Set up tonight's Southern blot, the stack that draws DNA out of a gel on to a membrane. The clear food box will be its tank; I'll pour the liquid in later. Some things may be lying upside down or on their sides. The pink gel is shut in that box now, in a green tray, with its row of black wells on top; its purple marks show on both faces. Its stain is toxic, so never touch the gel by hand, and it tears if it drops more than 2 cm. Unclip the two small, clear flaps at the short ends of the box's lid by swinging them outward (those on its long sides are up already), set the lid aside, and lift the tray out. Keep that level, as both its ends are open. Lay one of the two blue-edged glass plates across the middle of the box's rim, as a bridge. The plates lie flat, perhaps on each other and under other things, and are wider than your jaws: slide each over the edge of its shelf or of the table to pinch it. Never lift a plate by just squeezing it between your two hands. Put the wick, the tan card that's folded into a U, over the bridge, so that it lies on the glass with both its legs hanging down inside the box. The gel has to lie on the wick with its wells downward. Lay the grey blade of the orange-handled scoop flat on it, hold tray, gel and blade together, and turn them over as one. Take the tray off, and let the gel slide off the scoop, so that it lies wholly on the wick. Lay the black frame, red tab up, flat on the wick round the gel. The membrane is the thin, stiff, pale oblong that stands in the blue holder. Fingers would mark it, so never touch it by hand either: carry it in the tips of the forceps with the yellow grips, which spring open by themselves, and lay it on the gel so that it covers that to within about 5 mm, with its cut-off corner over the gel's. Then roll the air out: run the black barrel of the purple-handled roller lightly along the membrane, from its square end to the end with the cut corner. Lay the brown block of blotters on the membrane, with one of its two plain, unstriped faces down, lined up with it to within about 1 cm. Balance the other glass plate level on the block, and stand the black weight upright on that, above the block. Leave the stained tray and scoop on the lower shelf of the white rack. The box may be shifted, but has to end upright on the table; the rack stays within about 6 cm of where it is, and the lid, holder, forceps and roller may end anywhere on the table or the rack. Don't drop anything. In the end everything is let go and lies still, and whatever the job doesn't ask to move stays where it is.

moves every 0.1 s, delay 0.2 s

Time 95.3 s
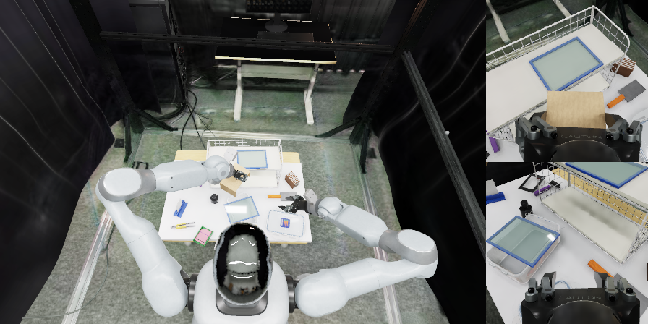C556 R552814403447572545565501576059e636711307 L499780424527584548586501449087e409677347

L503530487501483500490
L505528488501483500490e510533524
L504529487500482500490e508542525
L507527488500482498490
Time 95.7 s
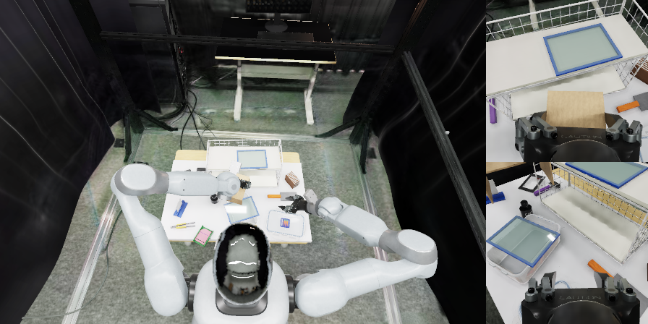C556 R552814403447572545565501576059e636711307 L499793419513583554597502474087e417682354

L507527489501483499490
L505527491501482500490e517544520
L504525492500483500490e512549517
L504520494500486498490
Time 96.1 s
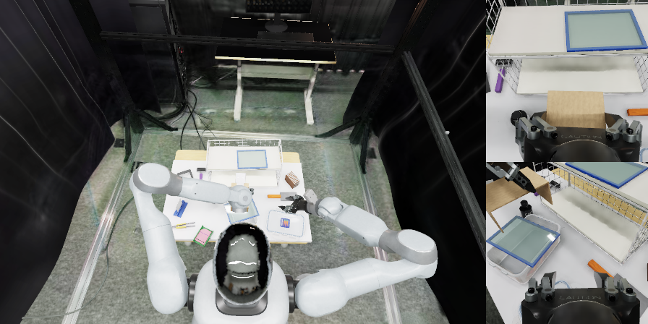C556 R552814403447572545565501576059e636711307 L500804415501583556600501498087e423694363

L504513498502489499490
L502508499501494500490
L501507500501496500490e504516503
L499507500501494500490e503518503
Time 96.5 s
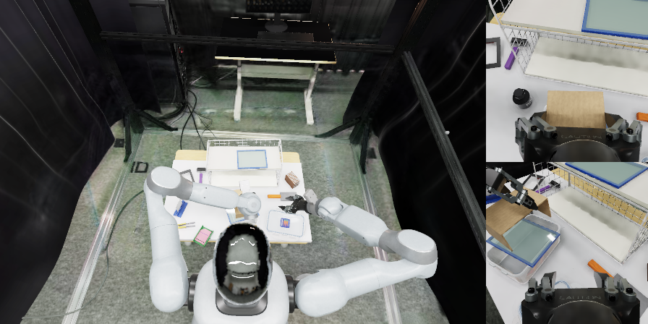C556 R552814403447572545565501576059e636711307 L501813411489583555598500520087e429710368

L501508498500494500490
L502504501501495500490
L501504501501496500490
L501504500501496500490
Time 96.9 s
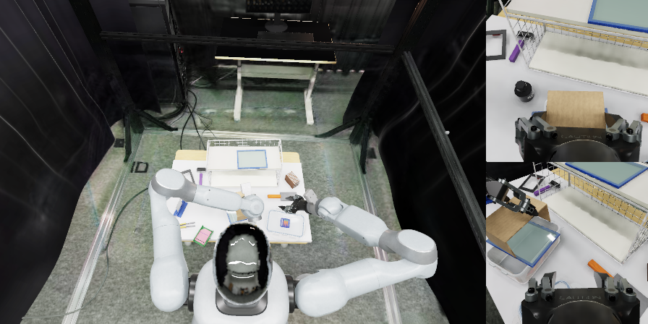C556 R552814403447572545565501576059e636711307 L501817410484582555596500527087e431715369

L500504500501496500490
L500504500500497500490e502509501
L499502501e500508500
L500500502
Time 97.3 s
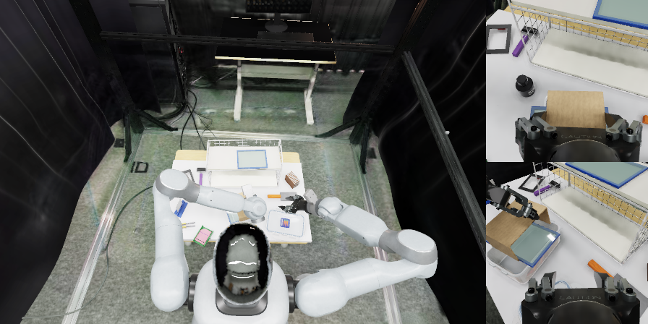C556 R552814403447572545565501576059e636711307 L501819409482582554595500532087e434717370

L499498504
L500498503
L500498503
L500498502
L500498502
L500498502
L500498501
hold
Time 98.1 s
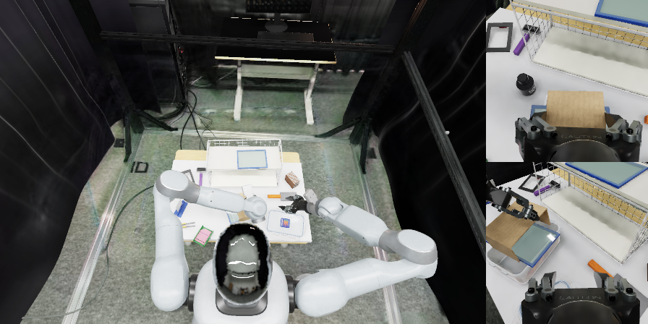C556 R552814403447572545565501576059e636711307 L501820409481582554594500533087e434719370

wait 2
L500506499
L500512498
L499513498
L499508500
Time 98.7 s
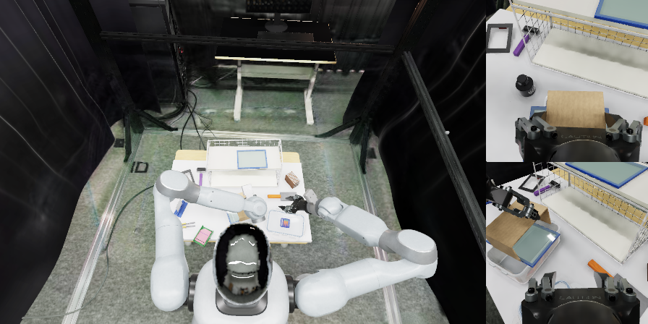C556 R552814403447572545565501576059e636711307 L501820409481582554594500533087e434719370

L499504503
L498504503
L498506503499500500490
L498508502497500499490
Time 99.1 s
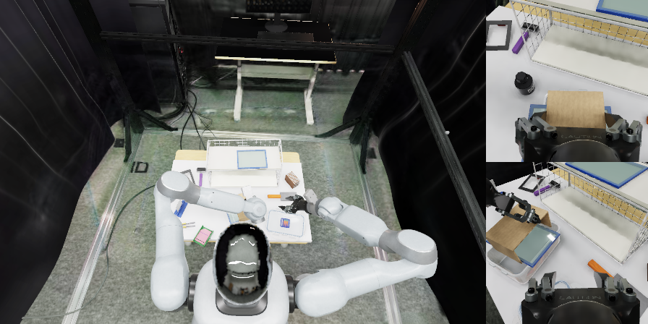C556 R552814403447572545565501576059e636711307 L501823410481582554594500533087e434721370

L498509501497500499490
L499509502497500499490
L501514500496500499490e495515498
L500516500496499498490e494518498
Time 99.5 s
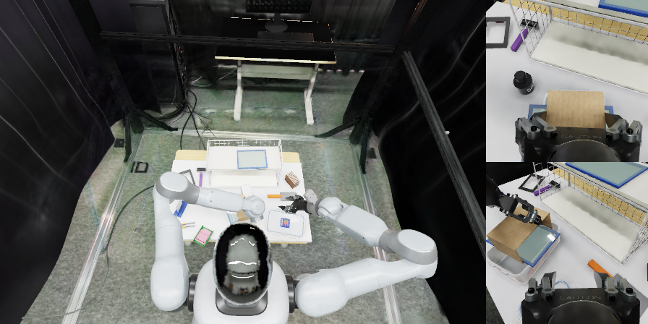C556 R552814403447572545565501576059e636711307 L500825411482584552595500533087e433723370

L499511499
L500509501
L502510499
L501511499499501500490
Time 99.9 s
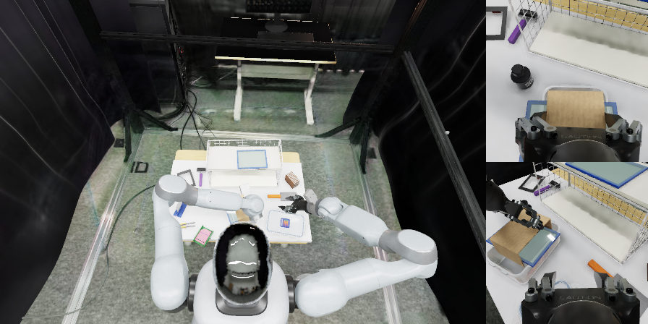C556 R552814403447572545565501576059e636711307 L500830411483586548594500533087e431727369

L500509499
L499507499499500500490
L500508499
L500508499
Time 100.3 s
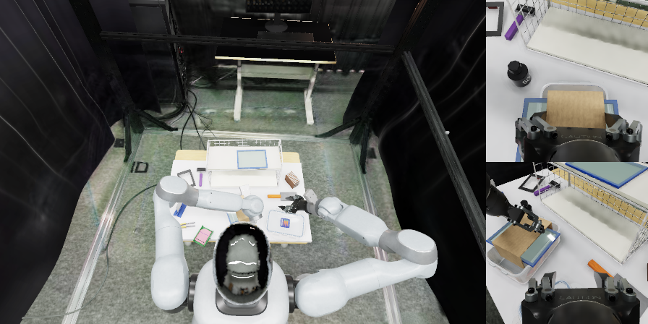C556 R552814403447572545565501576059e636711307 L501833411484586548594500533087e431729369

L500509498
L501507499
L501505499
L501502500e498505499
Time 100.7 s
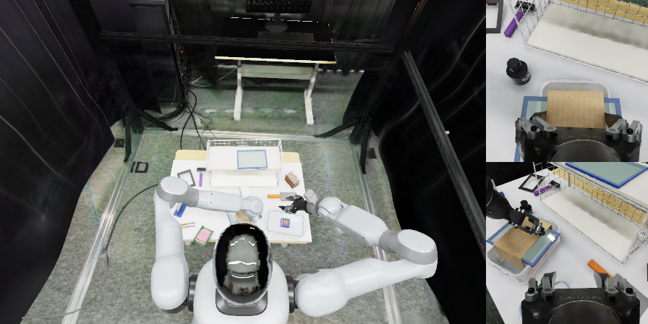C556 R552814403447572545565501576059e636711307 L500835411483587547594500533087e432730369

L500502499499500500515e498505499
L500502499499500500515
L500501500500500500513
L500501500500500500505
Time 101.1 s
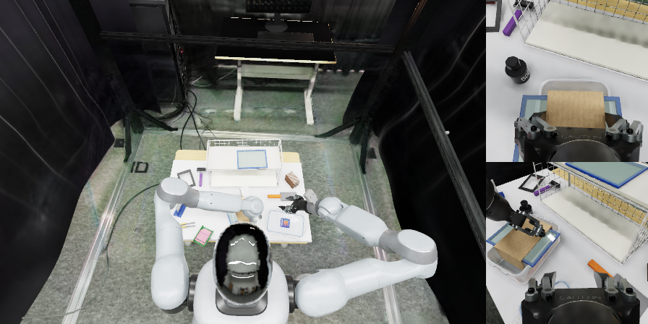C556 R552814403447572545565501576059e636711307 L500836411484587547594500533093e432732369

hold
hold
hold
hold
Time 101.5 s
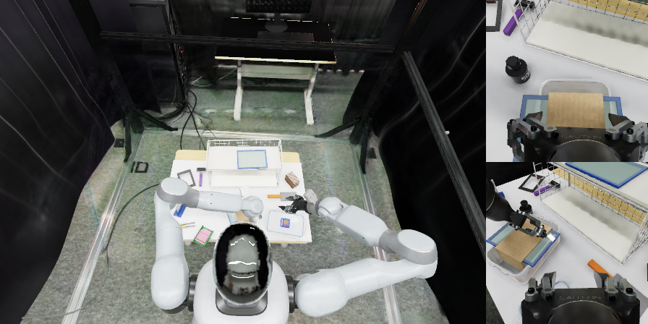C556 R552814403447572545565501576059e636710308 L500836411483587547594500533101e432731369

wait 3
R498508509499493497500 L502486493
R497517517499486495500 L505474486
R500514517500490495500 L507478488
R502516517499491495500 L495482488503505497500
R497520518498486494500 L482478487506508495500
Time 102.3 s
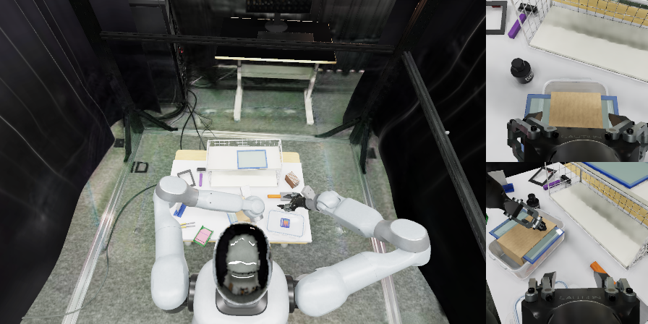C556 R551817407445575538556499583059e632708317 L501830408483587547594500533101e430729369

R500513517499490495500 L485485489504506496500
R502513516499492496494 L485488488504507496500
R499517516499488495494 L478484490507510494500
R498515516500489495495 L477487490505508495500
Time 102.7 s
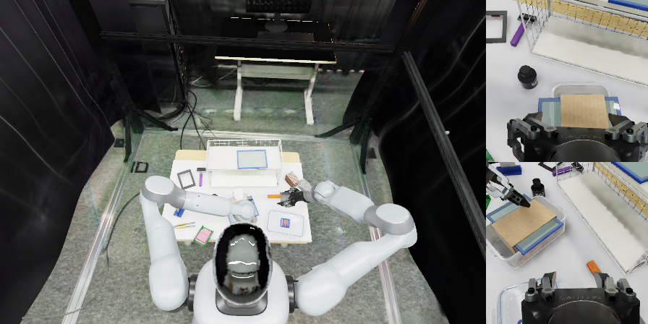C556 R550823412445579527542498591059e625708330 L496823405493584553596492525101e418724365

R500515517499490496495 L480487487505508495500
R500518518498487495500 L477482489507510494500
R499514517499490495500 L478488488505507495500
R500514518500491495500 L481488487505507495500
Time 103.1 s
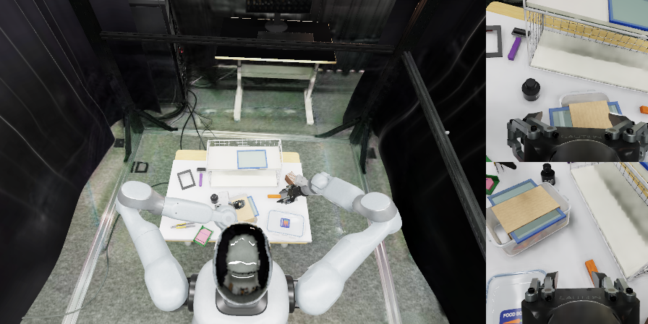C556 R549829418446583516526498597052e617709341 L487816404507578562598482512101e401719356

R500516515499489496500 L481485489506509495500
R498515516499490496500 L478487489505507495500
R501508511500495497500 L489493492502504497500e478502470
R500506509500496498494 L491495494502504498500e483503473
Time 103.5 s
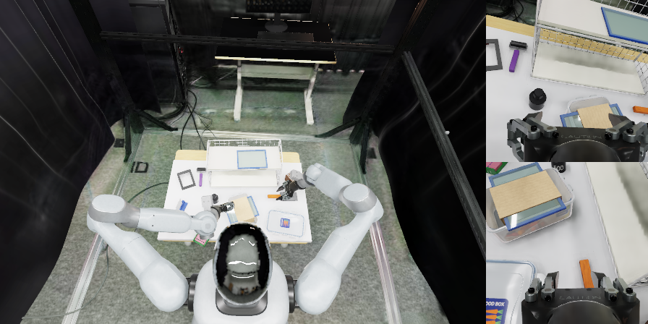C556 R549835424449586506510499599051e606713351 L478810401520572567597474499101e384717340

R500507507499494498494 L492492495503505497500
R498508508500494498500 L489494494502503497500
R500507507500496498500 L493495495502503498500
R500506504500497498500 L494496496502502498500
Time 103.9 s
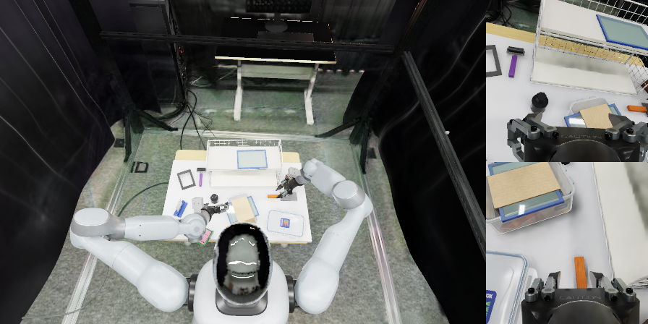C556 R549838427452588502503499600046e600717356 L474807399527568568595471492101e375717328

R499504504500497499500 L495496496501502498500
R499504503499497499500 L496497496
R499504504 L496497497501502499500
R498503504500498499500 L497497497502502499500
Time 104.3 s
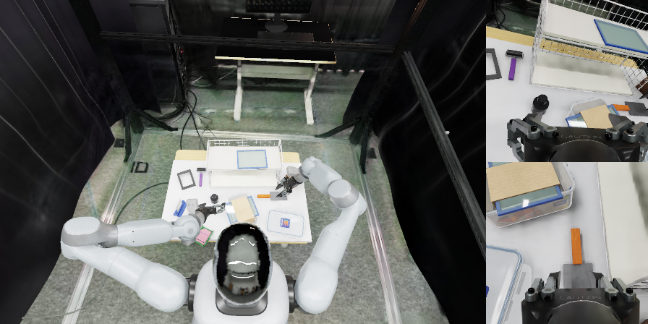C556 R549840429453588499498500600045e597719358 L471806398530566569594469489101e371717320

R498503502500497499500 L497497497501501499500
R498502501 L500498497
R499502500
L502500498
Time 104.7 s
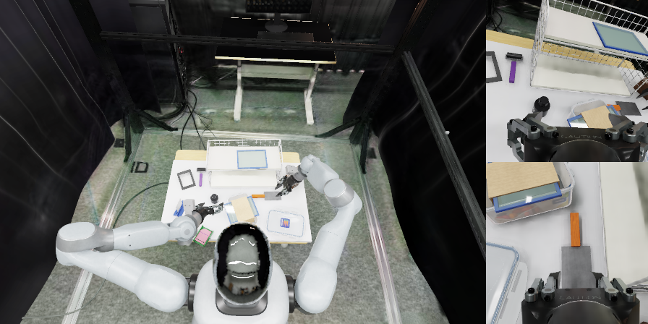C556 R549840430455589498495500600045e594721360 L470805398532565569594468486101e369717316

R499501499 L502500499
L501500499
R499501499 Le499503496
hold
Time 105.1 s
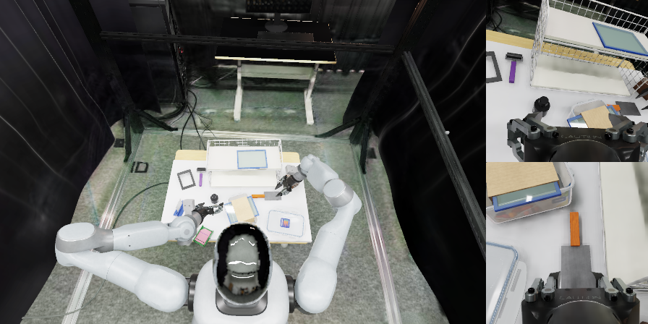C556 R549841430455589498495500600045e594722360 L470804398532565569594468486101e369717316

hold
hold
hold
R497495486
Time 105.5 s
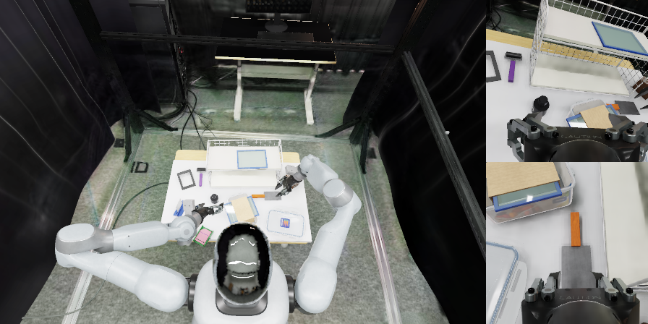C556 R549841430455589497495500600045e594721360 L470804397533565569594467486101e369718315

R494489472
R494488473
R481496490501499501495
R470502504503499501495
R466503507503499500500
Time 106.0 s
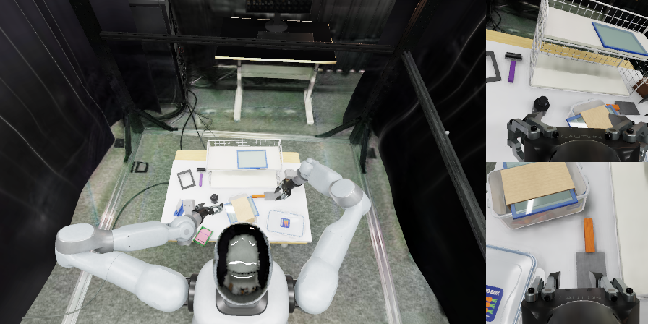C556 R546838423455589498495500600045e598715357 L470804397533565569594468486101e369718315

R479502503
R483502504501500501500
R484503506
R482503506502500500500
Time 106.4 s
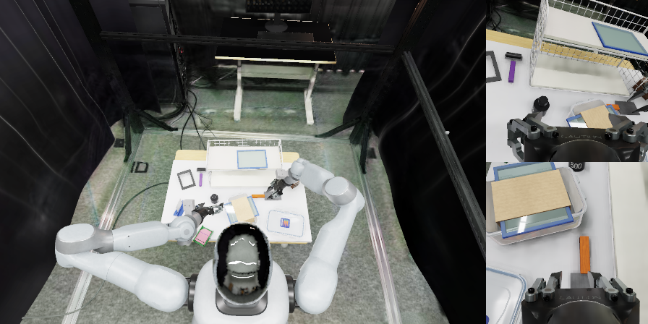C556 R536839425455589500493497600041e594716360 L470804397533565569594468486101e369718315

R487502506
R490501503
R491501503
R493501504501500501500
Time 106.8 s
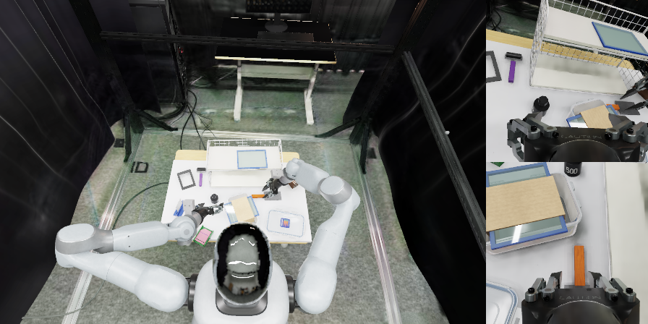C556 R531840427455589501493495600041e591717361 L470804397533565569594468486101e369718315

R494501504
R495501503
R493500503
R493500503
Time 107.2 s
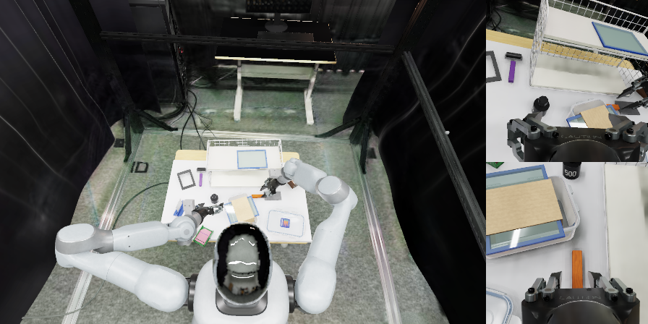C556 R528841428454589502493494600041e589718362 L470804397533565569594468486101e369718315

R496500502
hold
hold
hold
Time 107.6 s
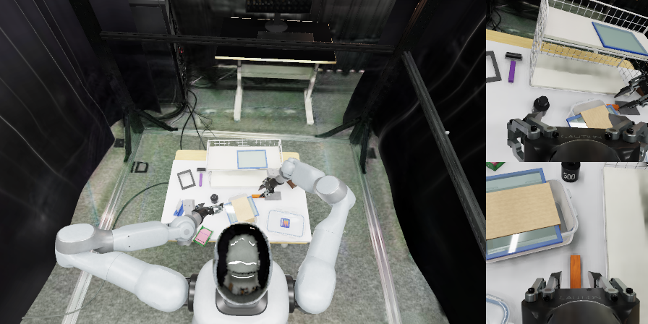C556 R526841429454589502492494600041e588718363 L470804397533565569594468486101e369718315

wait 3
R496508501501500500500
R493514501
R491516498
R493512500
R495509501
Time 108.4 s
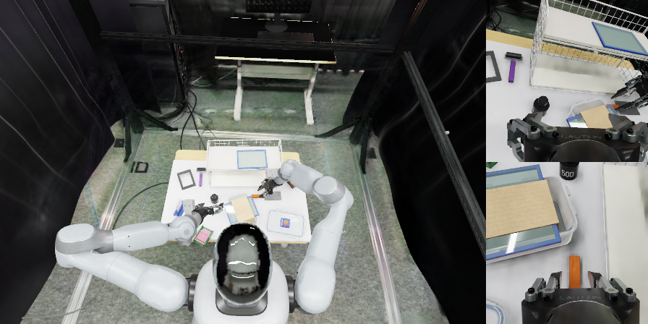C556 R524844429454589503493493600041e587721364 L470804397533565569594468486101e369718315

R495507501
R496506501
R496505501
R496505501
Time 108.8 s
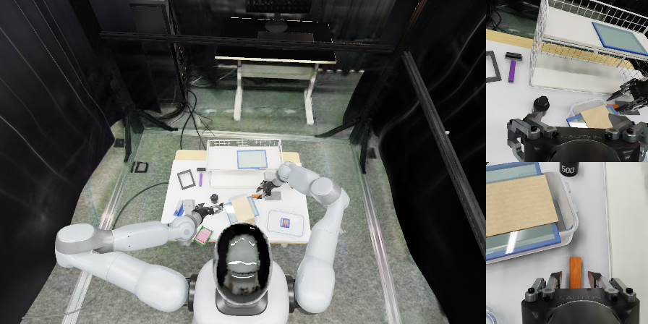C556 R522848429454589503493493600041e584724364 L470804397533565569594468486101e369718315

R495505501
R496504500
R497502500500500500467
R498500500500500500467
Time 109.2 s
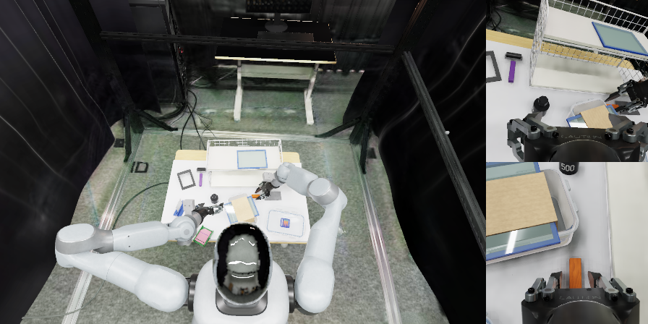C556 R521850430455589503493493600041e583725365 L470804397533565569594468486101e369718315

R498500501500500500477
R499500501500500500490
R499500500500500500490
R499500500500499500490
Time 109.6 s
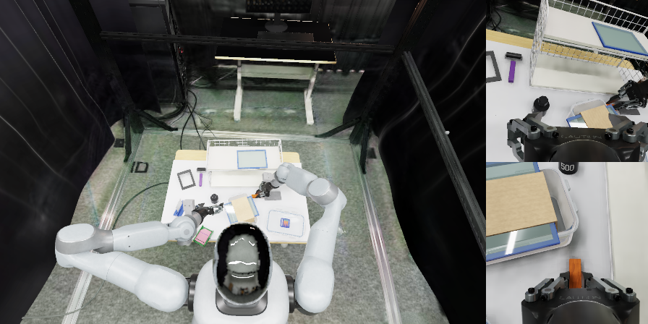C556 R521851430455589503493493600018e583726365 L470804397533565569594468486101e369718315

hold
hold
hold
hold
R500485499 L504500498500500493494
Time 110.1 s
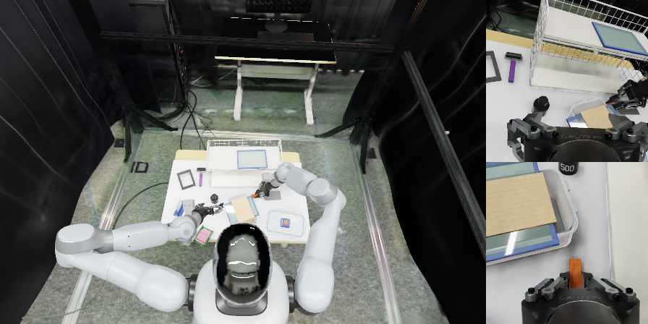C556 R520851430454589503493493600019e583725365 L470804397533565569594468486101e368718314

R500470500 L507499495500499486494
R500470502 L502501497499497488495
R499470501 L502503496499497489492
R499467498499501501490 L505501496500498485493
R499472502 L502503496499498489495
